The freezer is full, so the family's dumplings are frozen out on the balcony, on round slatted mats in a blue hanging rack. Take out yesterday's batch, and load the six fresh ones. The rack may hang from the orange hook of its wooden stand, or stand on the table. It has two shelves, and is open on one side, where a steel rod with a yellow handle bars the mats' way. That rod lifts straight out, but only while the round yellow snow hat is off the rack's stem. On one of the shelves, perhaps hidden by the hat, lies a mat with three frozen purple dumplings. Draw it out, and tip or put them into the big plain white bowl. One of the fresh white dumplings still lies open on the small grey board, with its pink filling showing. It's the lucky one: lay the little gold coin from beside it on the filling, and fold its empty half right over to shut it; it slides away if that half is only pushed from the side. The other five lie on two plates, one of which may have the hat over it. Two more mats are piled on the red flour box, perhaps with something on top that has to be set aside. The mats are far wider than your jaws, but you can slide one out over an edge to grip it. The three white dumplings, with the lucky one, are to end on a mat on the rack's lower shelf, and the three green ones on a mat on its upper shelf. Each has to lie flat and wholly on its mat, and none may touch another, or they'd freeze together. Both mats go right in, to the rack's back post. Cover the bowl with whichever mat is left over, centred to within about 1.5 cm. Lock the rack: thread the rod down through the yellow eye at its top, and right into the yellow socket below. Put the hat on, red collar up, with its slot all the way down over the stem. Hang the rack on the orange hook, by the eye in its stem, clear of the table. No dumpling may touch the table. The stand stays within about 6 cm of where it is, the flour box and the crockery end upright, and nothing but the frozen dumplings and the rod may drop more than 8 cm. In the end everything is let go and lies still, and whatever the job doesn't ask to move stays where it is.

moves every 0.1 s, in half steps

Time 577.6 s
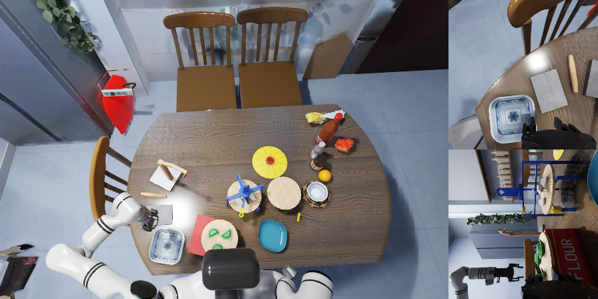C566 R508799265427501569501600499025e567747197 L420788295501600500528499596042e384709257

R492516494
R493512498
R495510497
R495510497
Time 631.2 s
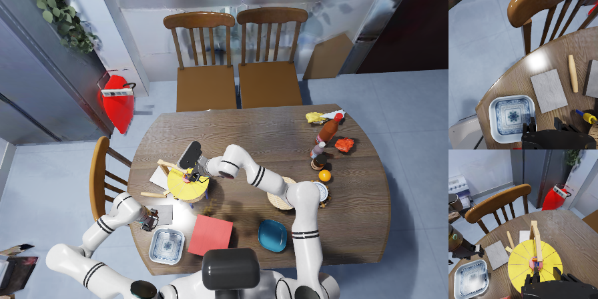C566 R463743336454586524546499589032e548684296 L420788295501600500528499596042e384709257

R508510498
R506508498
R503506497
R501504497
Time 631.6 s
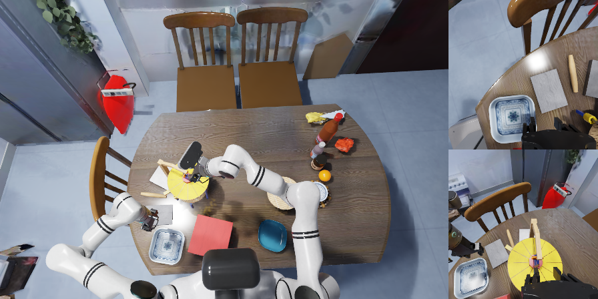C566 R464744336455586524546499589032e548684296 L420788295501600500528499596042e384709257

hold
hold
hold
hold
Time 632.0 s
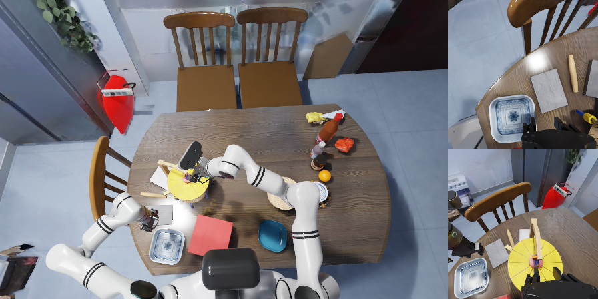C566 R464744336455586524546499589032e548684296 L420788295501600500528499596042e384709257

hold
hold
hold
hold
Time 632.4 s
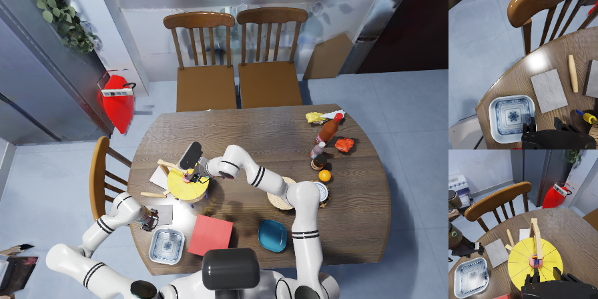C566 R464744336455586524546499589032e548684296 L420788295501600500528499596042e384709257

hold
hold
hold
hold
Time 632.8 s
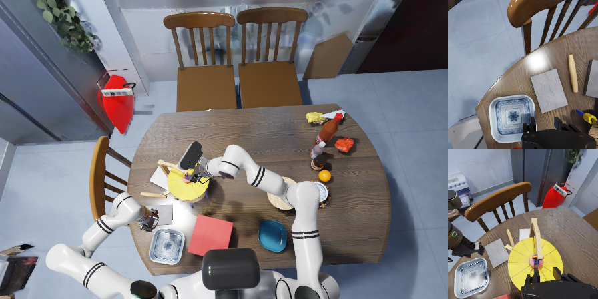C566 R464744336455586524546499589032e548684296 L420788295501600500528499596042e384709257

done
